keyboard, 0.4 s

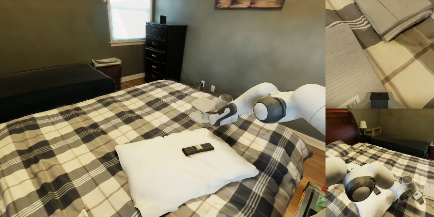R 424 672 1005, 2 88 47, 98 -11 16, 0. Camera 753, 3 51 86, 100 -5 0

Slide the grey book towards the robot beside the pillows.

> d32 f16 w18 i2 j3
